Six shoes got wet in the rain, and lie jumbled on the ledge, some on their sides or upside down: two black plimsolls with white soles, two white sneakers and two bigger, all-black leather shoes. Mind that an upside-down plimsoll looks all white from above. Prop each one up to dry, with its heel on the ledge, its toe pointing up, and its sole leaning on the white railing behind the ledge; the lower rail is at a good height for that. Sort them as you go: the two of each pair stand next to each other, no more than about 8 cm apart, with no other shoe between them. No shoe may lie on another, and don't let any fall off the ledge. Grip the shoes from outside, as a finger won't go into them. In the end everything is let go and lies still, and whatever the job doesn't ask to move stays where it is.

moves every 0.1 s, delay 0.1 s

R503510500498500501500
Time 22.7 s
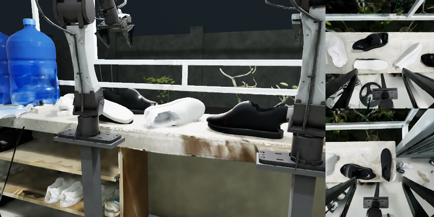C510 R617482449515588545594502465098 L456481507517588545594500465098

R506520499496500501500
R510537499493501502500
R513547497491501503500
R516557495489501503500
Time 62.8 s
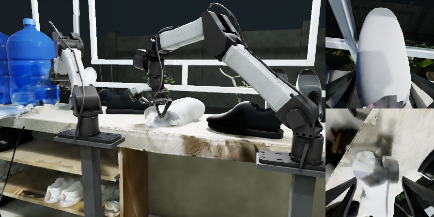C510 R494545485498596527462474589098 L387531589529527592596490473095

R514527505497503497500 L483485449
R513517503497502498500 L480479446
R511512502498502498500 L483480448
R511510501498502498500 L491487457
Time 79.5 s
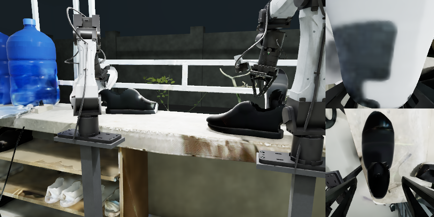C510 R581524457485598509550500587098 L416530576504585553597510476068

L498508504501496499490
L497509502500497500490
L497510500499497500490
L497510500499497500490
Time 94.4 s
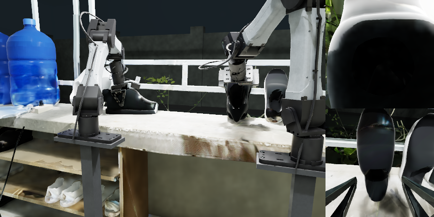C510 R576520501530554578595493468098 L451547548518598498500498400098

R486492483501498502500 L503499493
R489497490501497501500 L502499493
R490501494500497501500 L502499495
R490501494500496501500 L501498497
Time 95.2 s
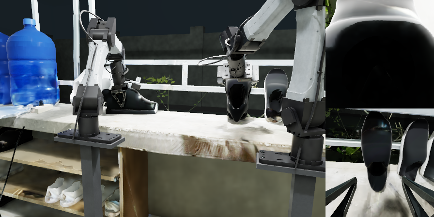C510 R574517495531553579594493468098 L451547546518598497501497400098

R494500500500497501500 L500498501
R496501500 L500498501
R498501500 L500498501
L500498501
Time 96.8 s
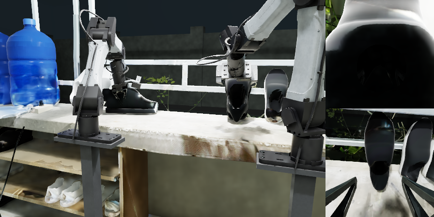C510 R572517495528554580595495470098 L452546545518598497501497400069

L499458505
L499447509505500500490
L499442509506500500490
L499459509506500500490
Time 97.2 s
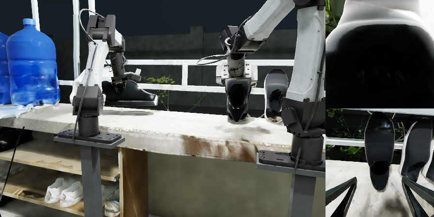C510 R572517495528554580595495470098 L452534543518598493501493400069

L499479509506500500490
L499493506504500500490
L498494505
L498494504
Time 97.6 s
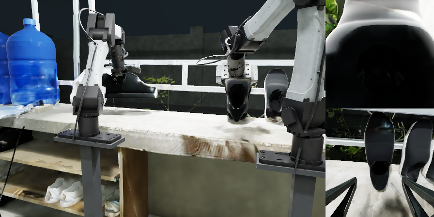C510 R572517495528554580595495470098 L452528544518598496501496400069

L499494504
L499494504
L499494503
L498494503
L499495502
L499496501
L499497501
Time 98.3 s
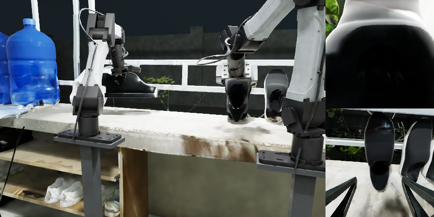C510 R572517495528554580595495470098 L452527545518598497500497400069

L499497500
L500497500
L500497500
L500497500
L500498500
L500498500
L500498500
hold
L500498500
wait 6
R509496497498502501500 L510500494501495498490
R517492494497503502500 L520500489502491497490
R529485491495505503500 L538501474502483493490
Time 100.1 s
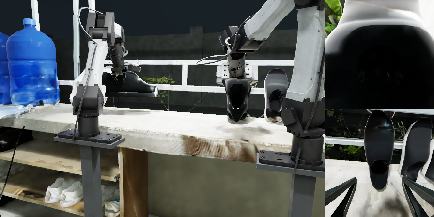C510 R574517494529555578595493470098 L452526546518598502502501400069

R537478492495506505500 L555505463501477489490
R537474498497505506500 L568507454500472485490
R533473503499504507500 L571508450498467483490
R524478505499501506500 L571509449497464482490
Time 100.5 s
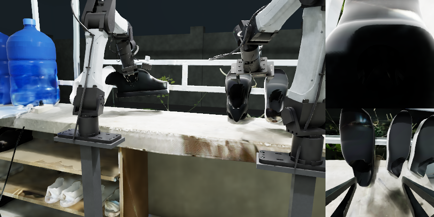C510 R588514489535563570592492461098 L469524537524595518519513403069

R517483506499500505500 L568511449497462482490
R506486507501498504500 L565513451497461482490
R500488507502497503500 L560515453496459484490
R497491507501497502500 L557516458497457485490
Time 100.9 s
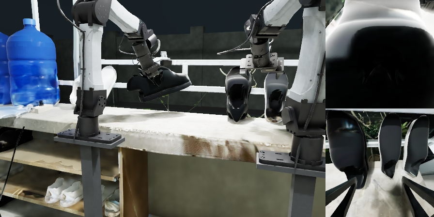C510 R594512489535565567591494458098 L495522522536587533548514413069

R497490506502498502500 L555518463498456487490
R498490506 L553518469500455487490
R498490506 L552517475502454488490
R499492505 L549522486503454489490
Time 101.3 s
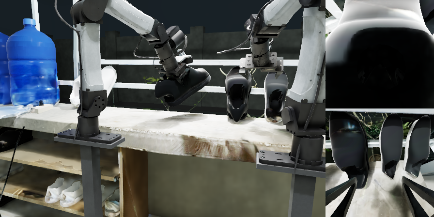C510 R594511489534565568591495459098 L520521506539580545573504431069

R499496503 L549524495505455491490
L539515521510463491490
L528509541513472491490
L516510557514480494490
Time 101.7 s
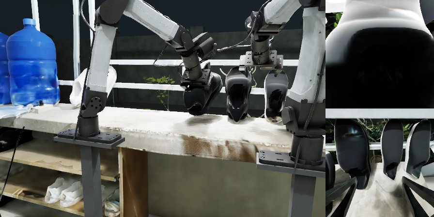C510 R594509490533565569592496460098 L538527500531577556590496456069

L510514563514485498490
L504518559515489500490
L502519551516492502490
L500519539515494503490
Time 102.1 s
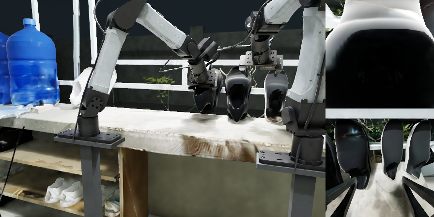C510 R593509490532565569592496460098 L546528516533565569593489466069

L496522533514494505490
L491525524510494507490
L487522520508494508490
L484519515506493508490
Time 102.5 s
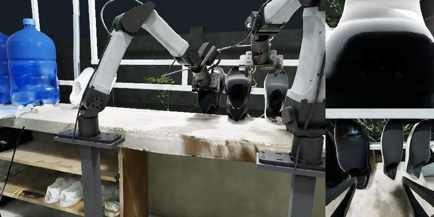C510 R593509490532565569592496460098 L550529523535556575593490464069

L485519513505493507490
L485519512504493506490
L485519511504493506490
L485519511503493506490
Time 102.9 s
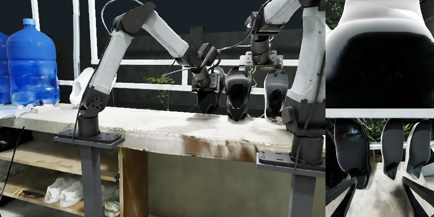C510 R593509490533565569592496460098 L550529524535554576593491464069

L485518509502493506490
L488515506501495505490
L493510502501497503490
L496507500
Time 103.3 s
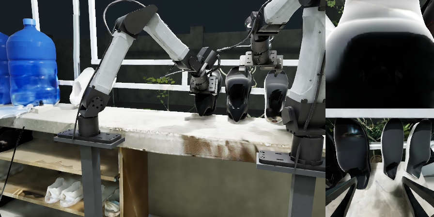C510 R593509490533565569592496460098 L547532527529553580595496468069

L497507500
L498506499
L499505499
L500505499
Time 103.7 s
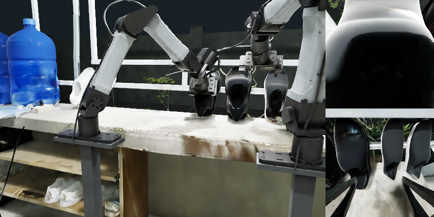C510 R593509490533565569592496460098 L546532527528553580595497469069

L501504499
L501504498
L501503498
L501502498
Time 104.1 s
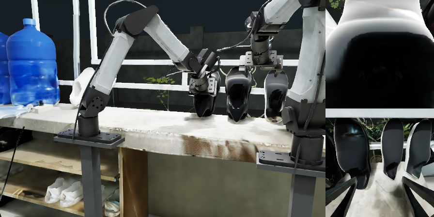C510 R593509490533565569592496460098 L546533527527553581595498470069

L501502499
L502501499
L501501499
L502501499
L502500499
L502500499
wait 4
L501500499499501500531
L501500499499501500531
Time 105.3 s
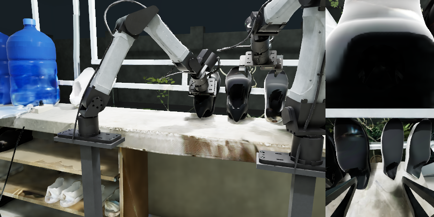C510 R593509490533565569592496460098 L546533527527553580595497470072

L501500499499501500524
hold
hold
hold
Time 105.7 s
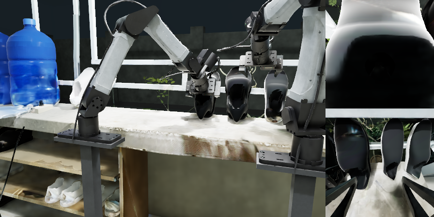C510 R593509490533565569592496460098 L546534527528554580595497469098

L496492491
L493485482
L489475468
L486463458503499498500
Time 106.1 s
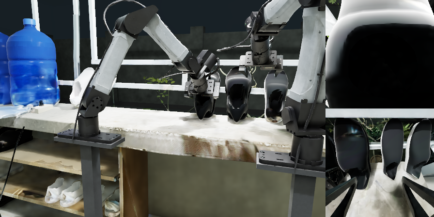C510 R594509490533565569592496460098 L544535525526557578595499469098

L487456453504499496500
L485459456504498496500
L485468466503498497500
L487476474503497498500
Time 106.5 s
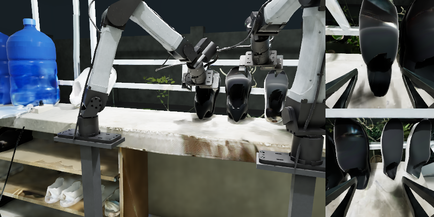C510 R594509490533565569592496460098 L541524511528556578595498467098

L490485484503497499500
L493490491503498499500
L494493495503498499500
L494493495
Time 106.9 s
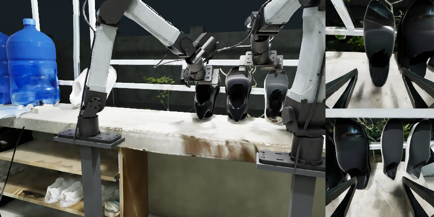C510 R594509490533565569592496460098 L539521507528555579595497469098

L495492495
L496492495
L497492496
L498495498
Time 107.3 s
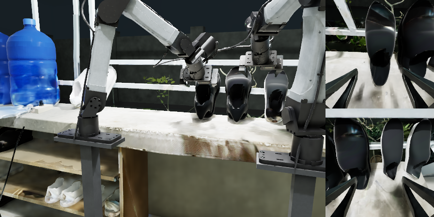C510 R594509490533565569592496460098 L538520506527554580595497469098

hold
hold
hold
hold
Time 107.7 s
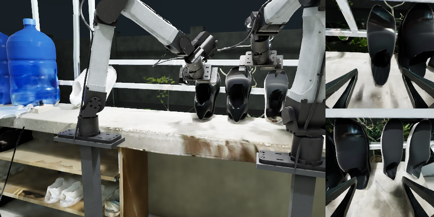C510 R594509490533565569592496460098 L538519505527553580595498470098

hold
hold
hold
hold
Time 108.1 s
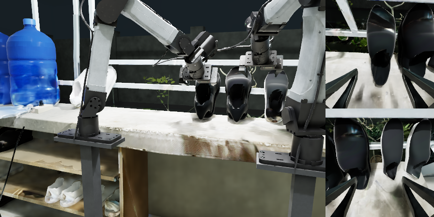C510 R594509490533565569592496460098 L538519505527553581595497470098

hold
hold
hold
hold
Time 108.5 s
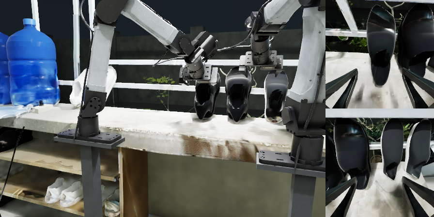C510 R594509490533565569592496460098 L538519505527553581595497470098

hold
hold
hold
hold
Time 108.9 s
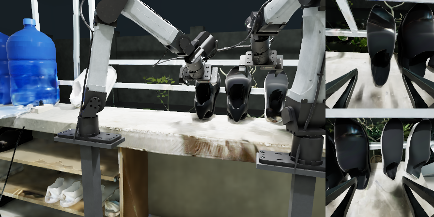C510 R594509490533565569592496460098 L538519505527553581595497470098

done
